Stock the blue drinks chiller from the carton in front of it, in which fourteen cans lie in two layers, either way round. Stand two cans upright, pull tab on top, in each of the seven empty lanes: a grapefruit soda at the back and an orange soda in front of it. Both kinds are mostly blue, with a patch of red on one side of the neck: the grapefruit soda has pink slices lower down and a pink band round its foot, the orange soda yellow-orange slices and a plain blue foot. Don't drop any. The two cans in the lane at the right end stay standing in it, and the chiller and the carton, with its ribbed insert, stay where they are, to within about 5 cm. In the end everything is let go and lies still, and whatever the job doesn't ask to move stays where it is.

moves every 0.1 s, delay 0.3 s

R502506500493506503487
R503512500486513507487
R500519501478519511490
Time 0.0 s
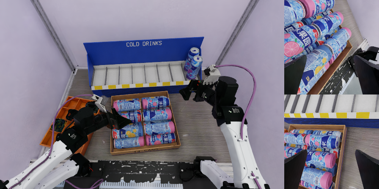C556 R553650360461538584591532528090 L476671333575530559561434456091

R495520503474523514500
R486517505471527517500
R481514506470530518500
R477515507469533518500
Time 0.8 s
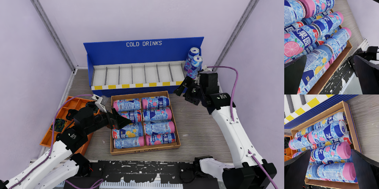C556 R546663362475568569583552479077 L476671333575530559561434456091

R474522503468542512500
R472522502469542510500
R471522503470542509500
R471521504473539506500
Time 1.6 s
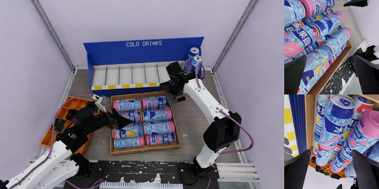C556 R526680368490596527532529410077 L476671333575530559561434456091

R494497498495508501500
R497495495497505501500
R497494494498503500500
R497494494
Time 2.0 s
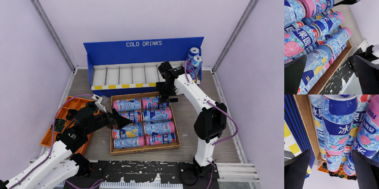C556 R520685372493598517513518403077 L476671333575530559561434456091

R497494494
R498495495
R499496498
R500498499
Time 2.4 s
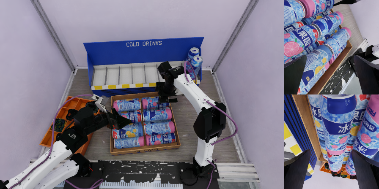C556 R520685370493598516511517402077 L476671333575530559561434456091

hold
hold
hold
hold
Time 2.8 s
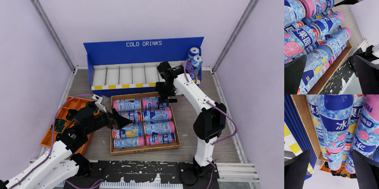C556 R520684370493599516510516402077 L476671333575530559561434456091

R500507502498500500500 L498509498500504508486
R500513502497500499500 L495518496500507517486
R499525504494500497500 L494523496502513527490
R499536505491500496500 L494518497504518532500
R500541504490500496500 L494511502506523536500
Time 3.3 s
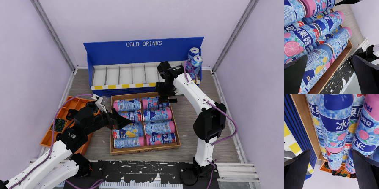C556 R519684370493599515510516402077 L475672332574532558562435456082

R501540502490500496500 L494509503507527539500
R501534501492500496500 L494509504506532542500
R502530500493500497500 L492511504506534544500
R502527500494500497494 L489509506505536544500
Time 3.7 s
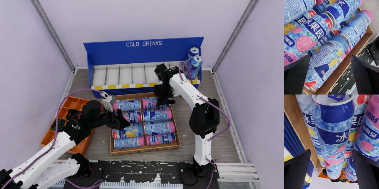C556 R519694371497600507511507401077 L474679334569554549572456447077

R503523500495500497494 L486509507504536544500
R503517500496500498495 L485509508503537543500
R502513500497500498500 L484508509502537542500
R502508501498500499460 L489506510502536538500
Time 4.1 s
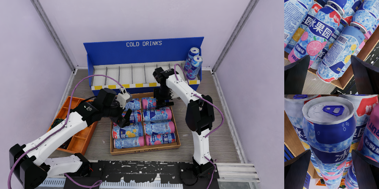C556 R519702370501600499511499401072 L475682339552580530561490422077

R502506501499500499460 L494503512501534535500
R502504500499500499460 L498501511501527527500
R502504500499500499460 L501500509501520520500
R499480507507498503460 L497498503500513512500
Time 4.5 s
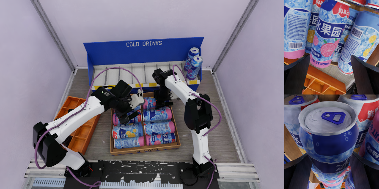C556 R519705370502600497511497401064 L475685343532593520536507407077

R496455513515496507490 L496496499500508508500
R498448522524488506490 L496494498500505504500
R501441530532480504490 L497494498500503503500
R508435537540473500490 L499494498500503502500
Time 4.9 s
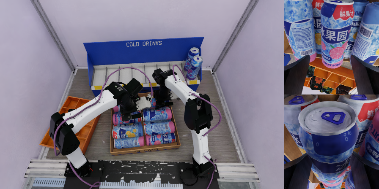C556 R519705370502600497511497401065 L477687347518597516517513402077

R515436540544469495490 L499495498
R521440539545466490490 L500496498
R522442541546464486490 L500499497
R521439543548464484490 L500500498
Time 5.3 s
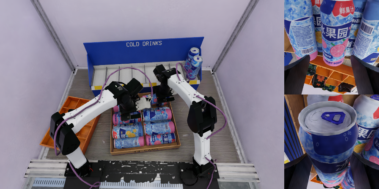C556 R519696376499599517527516405065 L476686347516597516514513402077

R521433545551465483490
R521428545553466481490
R521422545554466480490
R520418544556467478490
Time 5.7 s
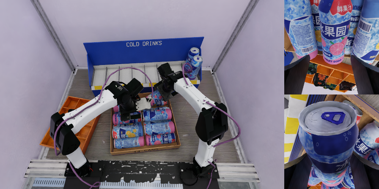C556 R525689380499590544561535429065 L476685346515598515512513402077

R520415543557468477490
R520412539559470476490
R518407536560470476490
R518408531558473477490
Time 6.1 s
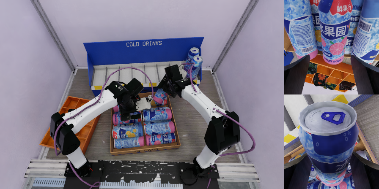C556 R531682385494573568587537467065 L476685346515598515512513402077

R519408527557476478490
R518418523549482483490
R516428520542487488490
R509431518535491494490
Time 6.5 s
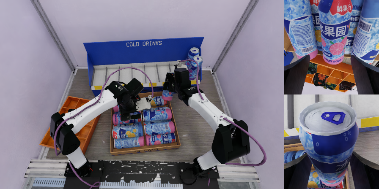C556 R539677390485551585598516508065 L476685346515598515512513402077

R503432515531494499490
R500432513529496502490
R499432512528497503490
R500433512527498504490
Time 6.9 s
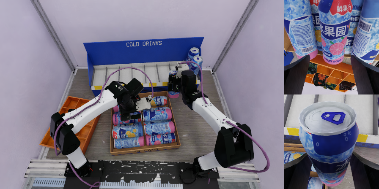C556 R543676392481543588598502520065 L476685346515598515512513402077

R500434511526499504490
R500436511525499505490
R500442512523500505490
R499453512520500505490
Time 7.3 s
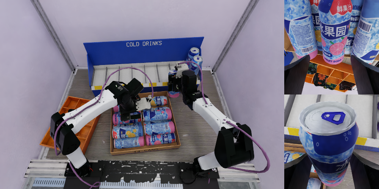C556 R543674392479541589597500523065 L476685346515598515512513402077

R498467512515500504490
R497479511511500503490
R497485509508500503490
R498488508507500502490
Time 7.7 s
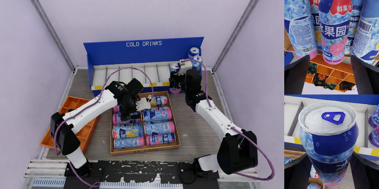C556 R544663393478529593597499523065 L476685346515598515512513402077

R498491506505500502490
R499495505503500501490
R499499503
R500502502
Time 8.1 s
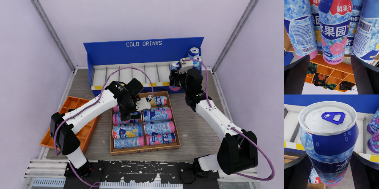C556 R543659395477521595597499523065 L476685346515598515512513402077

R500504502
R500505501
R500504501
R500503501
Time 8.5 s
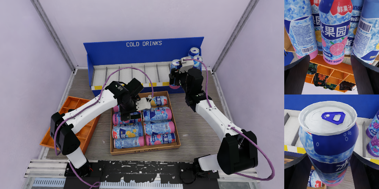C556 R543658395477519596597499523065 L476685346516598515512513402077

hold
hold
hold
hold
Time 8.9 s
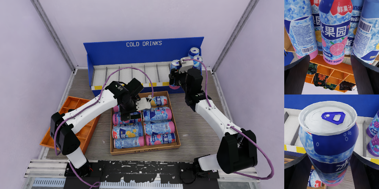C556 R543659396477520595597499523065 L476685346516598515512513402077

hold
R497488511506501502490 L501506500498500502500
R494477522513501504490 L503513501497500503500
R491477539516501505490 L506523501495501505500
R488474551518502505490 L509529500493502507500
R485475566518502505490 L508531499493502507500
R483476575517503505490 L506531499493501507500
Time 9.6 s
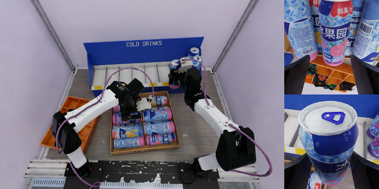C556 R542660398477518596597499523065 L476688346514598513512512401077

R483473576517502505490 L501527497493500507500
R483473571516502505490 L499524497494500506500
R487472558515502505490 L497521497494500506493
R489470548515502505490 L495518496495500505493
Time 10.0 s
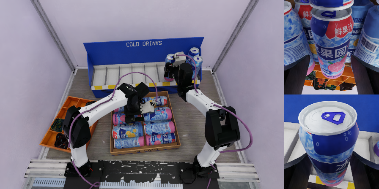C556 R537665422477510597597499523065 L478699347505600504510504401077

R494489529511502504490 L495512496496500504495
R498509514507502503490 L496507497497500503500
R500517504503502502490 L496503497498500502460
R501519500501502501490 L496502497498499502460
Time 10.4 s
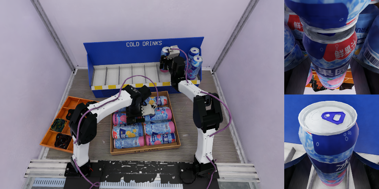C556 R533668437477504597597499523065 L478705346501600500509500400071

R502530497496502500490 L496502499499500502460
R503543495490502498490 L496502500499500502460
R503558492484502497516 L497482503505499498460
R504574490479502495516 L499463506510498493490
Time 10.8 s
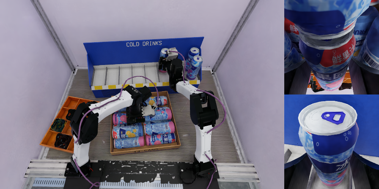C556 R532673440477502597597499523065 L478706345500600498509498400064

R505561486482502496515 L500452514516492487490
R507550481484502496500 L500440522521486481490
R510547468483501495500 L495426530527479474490
R512539457483501493500 L487420536530473470490
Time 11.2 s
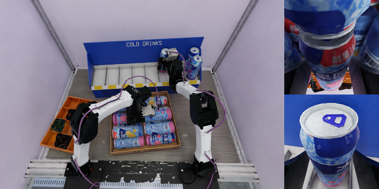C556 R532673440477500597597499523078 L479705346501600499510499400065

R506534440480495486500 L483416542532470466490
R499530431478490481500 L483412547534469464490
R495530422474486474500 L485409553537470460490
R493537416470483469500 L487406558540470458490
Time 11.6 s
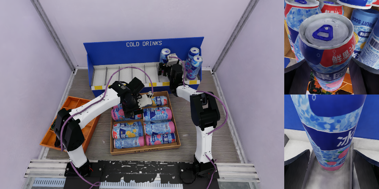C556 R534681431477508597597498523079 L476687354523594525531517407065

R490543407467479465500 L484407560541471456490
R490547401465477463500 L482405563543472454490
R493550398465476461500 L480412561543473454490
R495552395465476460500 L478416558544475455490
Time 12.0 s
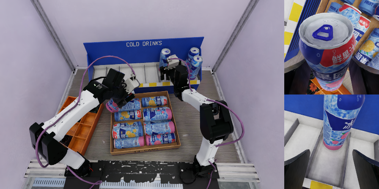C556 R534673416471517594593484532079 L470672365535578552559525423065

R497560390463474459500 L479431550541478459490
R500565385461473458500 L478441544538480462490
R505565383460473457500 L481453536532484470490
R510560381461472456500 L483459530527487476490
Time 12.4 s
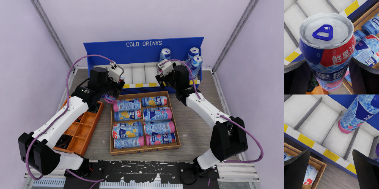C556 R528667395460537584578465552079 L460665379535553577585518450065

R514550383463472456500 L492449524525492482490
R518540385466471457500 L498442520525495485490
R519533390469471459500 L502440517524498488490
R520530394472471460500 L502442515523498490490
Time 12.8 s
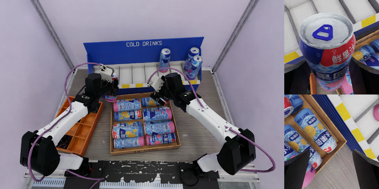C556 R521675370456566561548460578079 L453672386529542586594505466065

R520528408476475464500 L502446513521499491490
R520525422480479468500 L501448512520499491490
R527522445484487473500 L501450512520499492490
R532520463486493477500 L501452510518499493490
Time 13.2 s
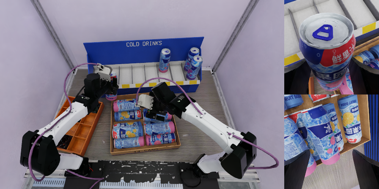C556 R514679342461586533508467594079 L453670388529537588595502468065

R535520474488498479500 L502456509517499494490
R533519477489499480500 L502463507514500495490
R532520478489499481500 L502471507512500497490
R531519478489499482500 L502481506508500498490
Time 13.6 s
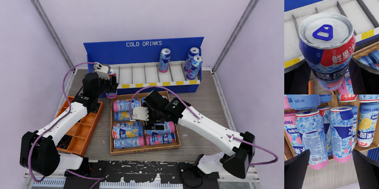C556 R512679334464590526496471596079 L453666389529531591595501470065

R530518479489499483500 L502489505505500499490
R527514479490499485500 L501494503503500500490
R524511481492499488500 L501497502
R520508483493499490500
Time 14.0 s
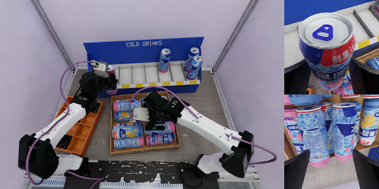C556 R514681334468592524494473596079 L453659390529522593595500470065

R516506486494499492500
R513505488495500494500
R509504492496500496500
R505502495498500498500
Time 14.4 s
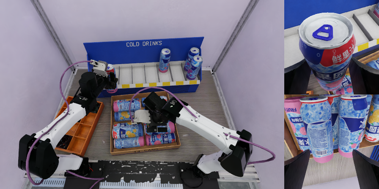C556 R517683331475595520492477597079 L453657391529519594595500470065

R502502497
hold
hold
hold
